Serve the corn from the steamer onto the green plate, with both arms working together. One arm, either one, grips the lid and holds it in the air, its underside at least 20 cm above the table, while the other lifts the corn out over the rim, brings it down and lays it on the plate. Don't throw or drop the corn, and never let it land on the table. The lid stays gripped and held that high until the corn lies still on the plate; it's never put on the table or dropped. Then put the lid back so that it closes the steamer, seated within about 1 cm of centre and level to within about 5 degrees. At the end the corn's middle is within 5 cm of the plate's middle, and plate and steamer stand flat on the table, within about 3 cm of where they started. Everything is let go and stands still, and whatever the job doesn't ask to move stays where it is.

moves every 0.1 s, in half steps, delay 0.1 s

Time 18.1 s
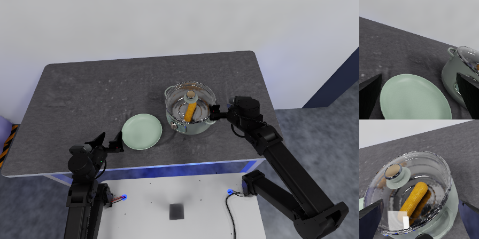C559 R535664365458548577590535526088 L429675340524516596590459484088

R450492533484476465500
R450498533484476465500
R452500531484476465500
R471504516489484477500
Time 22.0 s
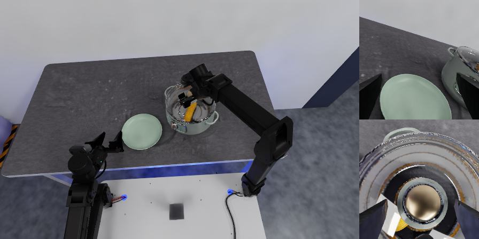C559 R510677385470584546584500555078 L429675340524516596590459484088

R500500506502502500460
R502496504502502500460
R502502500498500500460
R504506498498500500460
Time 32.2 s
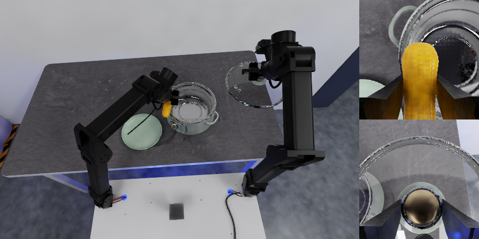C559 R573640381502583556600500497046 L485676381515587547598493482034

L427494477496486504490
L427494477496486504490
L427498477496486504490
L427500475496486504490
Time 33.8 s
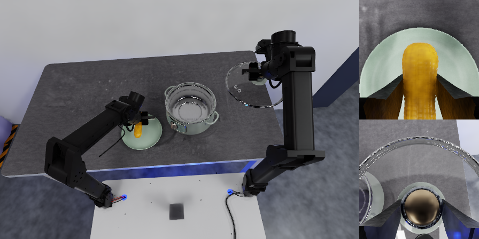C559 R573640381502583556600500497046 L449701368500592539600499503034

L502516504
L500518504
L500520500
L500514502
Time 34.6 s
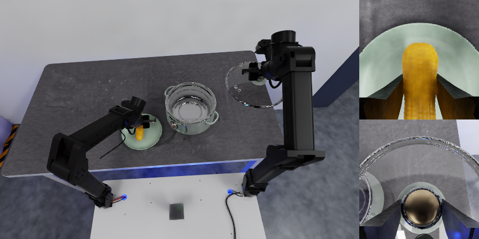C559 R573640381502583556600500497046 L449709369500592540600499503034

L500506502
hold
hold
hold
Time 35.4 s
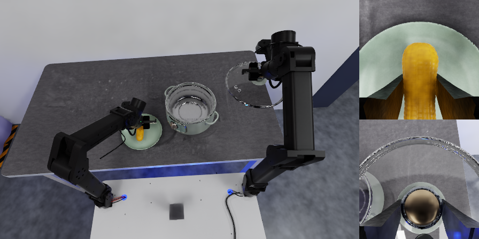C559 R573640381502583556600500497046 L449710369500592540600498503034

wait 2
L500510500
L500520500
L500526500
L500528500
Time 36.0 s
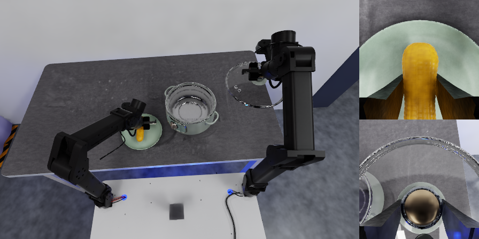C559 R573640381502583556600500497046 L449712369501591541600498503034

L500524502
L502520502
L502512502
L500506500
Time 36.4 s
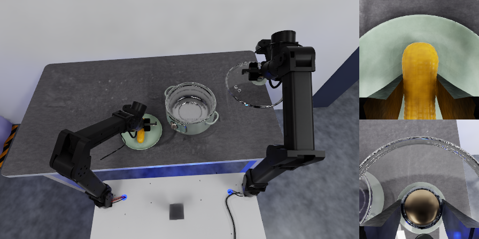C559 R573640381502583556600500497046 L449716369501591541600498503034

L500502500498500502529
L500502498498500502529
L500502498498500502523
L500502500500500500505
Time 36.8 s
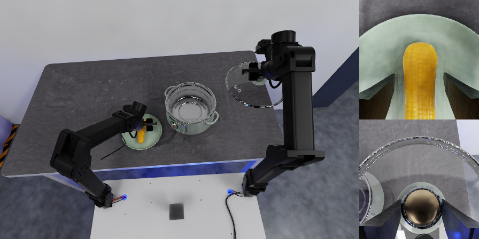C559 R573640381502583556600500497046 L449716369501591540600498503059

hold
hold
hold
L500476498
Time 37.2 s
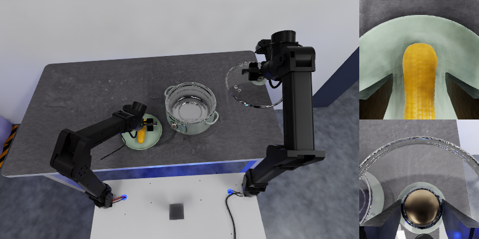C559 R573640381502583556600500497046 L449716369501591541600498503062

L500448498
R484502503500494500490 L492426497
R468504504500490500490 L484426493
R456504505500488502490 L479430489
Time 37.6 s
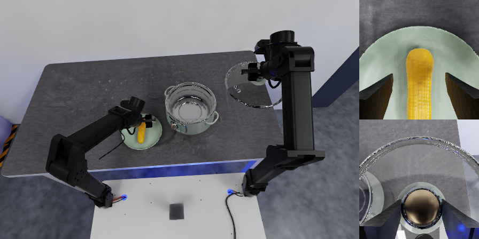C559 R571640381501583556600499498046 L449706369501591542600498503062

R472502502500492502490 L489456491
R472506504500492502490 L479460489
R464508506500490500490 L467452486
R449508507500488500490 L459436485
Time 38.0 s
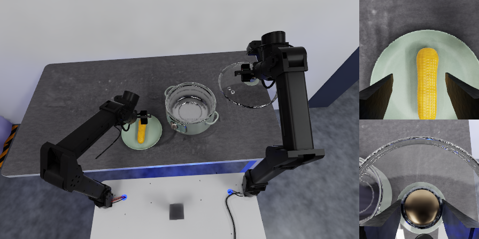C559 R565641381497583556600500505046 L444696368500591541600498504062

R468506504500492502490 L475458488
R459512507500490500490 L475464486
R445518508498486500490 L469456486
R425522509500480502490 L477464490
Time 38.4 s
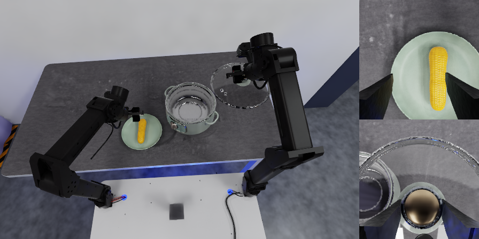C559 R556642382493583556599499513046 L438687366500591541600498504062

R425524511500478502490 L494486494
R427526511500480500490 L502500496
R429526511500480500490
R429532509500480500490
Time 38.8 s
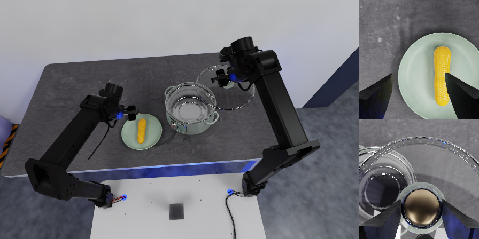C559 R542647383485583554596500527046 L436684365500591541600498503062

R431534510500480500490
R431534512500480500490
R431534512500478500490
R431538510500478500490
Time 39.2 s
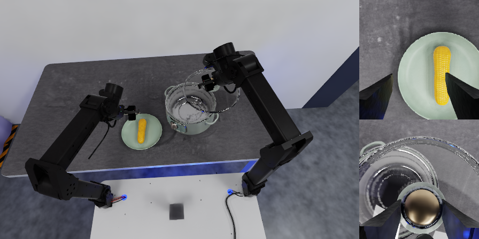C559 R529653384478583551592500539046 L436684365501591541600498503062

R431542510500480500490
R457526507500488502490
R467526508500488502490
R469528508502488500490
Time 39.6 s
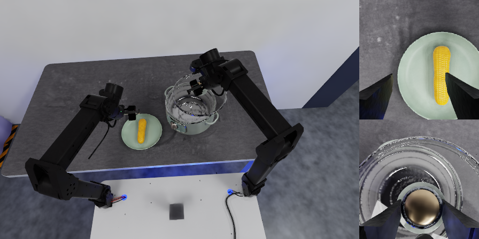C559 R518660385472583548587501549046 L436684365501591541600498503062

R464532506502486500490
R474522502500490500490
R484518505
R488520505
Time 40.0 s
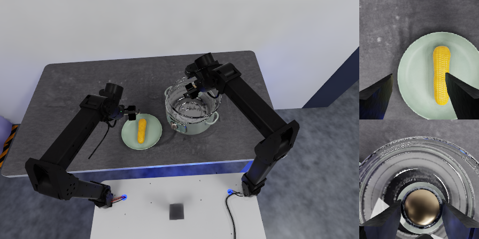C559 R513664385470583546584501554046 L436684365501591541600498503062

R486524503
R488520503
R490516505
R492514505
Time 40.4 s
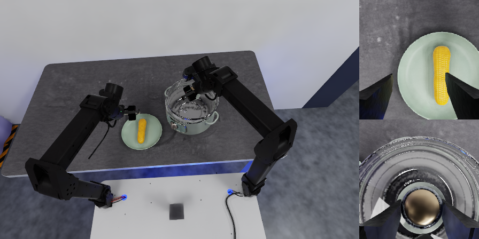C559 R511668385469583546584500555046 L436684365501591541600498503062

R490516503
R490518503
R492512503
R496506504
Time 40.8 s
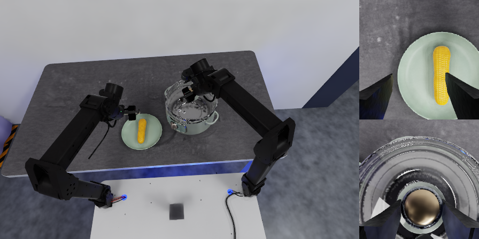C559 R510670385469583546584500555046 L436684365501591541600498503062

R498502504
R498502504
R500504504
hold
hold
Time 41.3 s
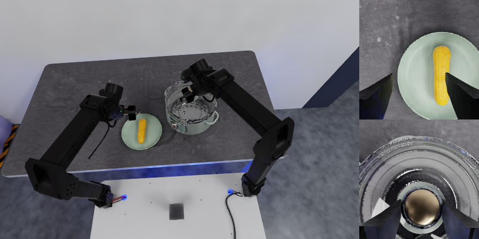C559 R510671386469583546584500555046 L436684365501591541600498503062

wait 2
R498510502
R498520502
R498526502
R498524502
R498518502
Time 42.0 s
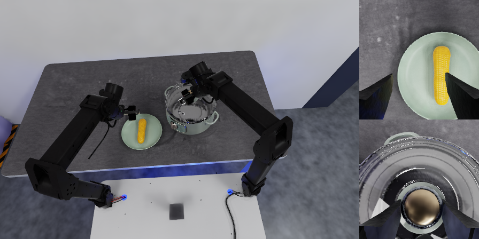C559 R510675386469583546584500555046 L436684365501591541600498503062

R500520498
R500512498
R500510498
R500510498498500498537
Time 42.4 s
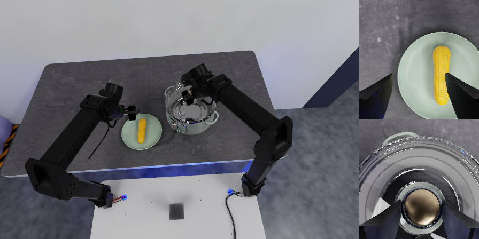C559 R509676387469582547584500555046 L436684365501591541600498503062

R500510498498500498537
R502512494496500498531
R507518488492500495512
R507518486492500495500
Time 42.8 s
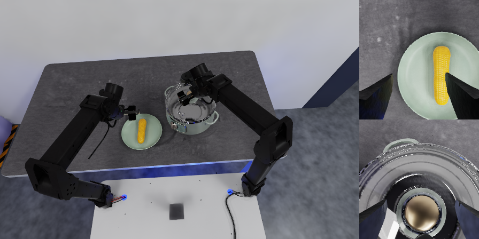C559 R509675388468581550584500555081 L436684365501591541600498503062

R507518486492500495500
R507518486490500495500
R507518486490500495500
R514494477490500495500
R520468469490500495500
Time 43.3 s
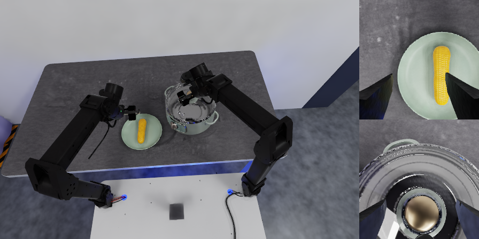C559 R509674388468581550584500555082 L436684365501591541600498503062

R531450448492500495500
R543448433490500493500
R547462427488500493500
R545474427488500493500
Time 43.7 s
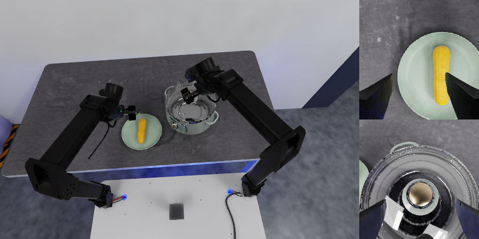C559 R513661381467580551584500554082 L436684365501591541600498503062

R541482431488500493500
R538484434488500493500
R525498456488500493500
R516510475490500493500
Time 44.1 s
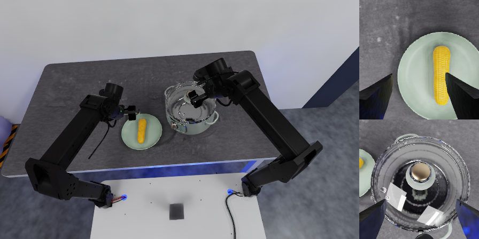C559 R519654371467580550584500554082 L436684365501591541600498503062

R509520485490500493500
R507522486490500493500
R507522486490500493500
R507522486490500493500
R509520487490498493500
R509522487490500493500
R507516488492500495500
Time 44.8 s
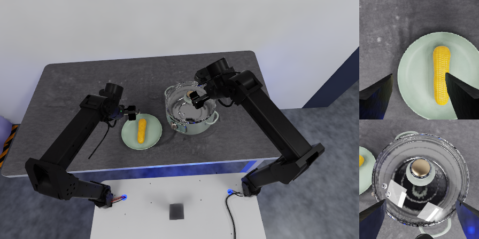C559 R520654370468581549584500554082 L436684365501591541600498503062

R505514490494500496500
R505512490494500496500
R505512492494500496500
R505512492494500498500
R505512490494500498500
R505512492494498498500
R505510492494500496500
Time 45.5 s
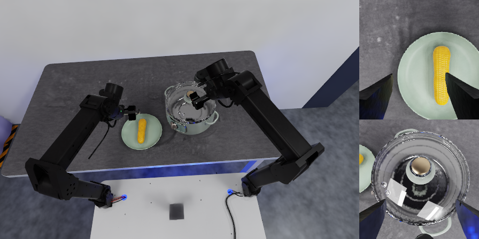C559 R520654370468581549584500554082 L436684365501591541600498503062

R505510492494500496500
R505510492494498498500
R505510492494498498500
R505510492494500496500
R505510492494500496500
R505510492494498496500
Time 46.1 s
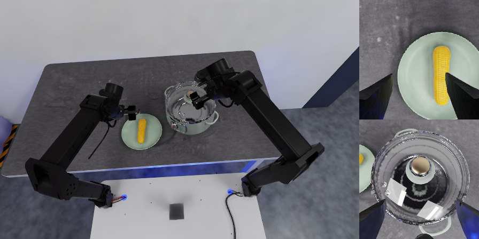C559 R520654370468581549584500554082 L436684365501591541600498503062

R505512492
R505512492
R505512492
R505510492
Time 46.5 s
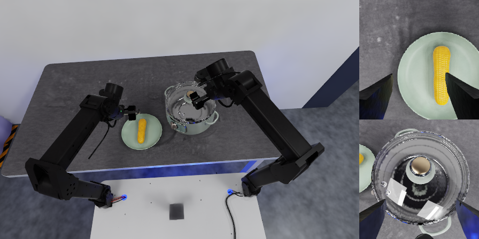C559 R520654369468581549584500554082 L436684365501591541600498503062

R505510492
R505512492
R505512492
R505510492
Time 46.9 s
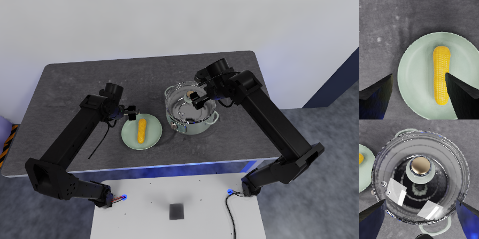C559 R520654369468581549584500554082 L436684365501591541600498503062

R505512492
R505512492
R505510492
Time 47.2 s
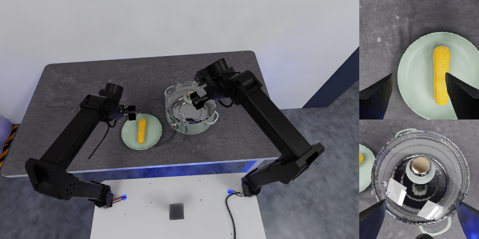C559 R520654369468581549584500554082 L436684365501591541600498503062

R505510492
R505512492
done
